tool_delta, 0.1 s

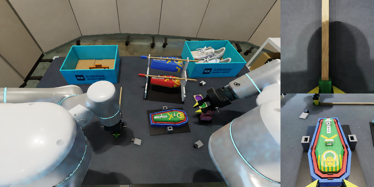R 313 619 371, -69 72 -6, -9 1 100, 29. L -133 723 267, 0 100 0, 100 0 2, 14. Camera 736, 0 79 61, 100 0 0

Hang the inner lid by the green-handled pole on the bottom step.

R500500500500500500501 L500501500500500500486
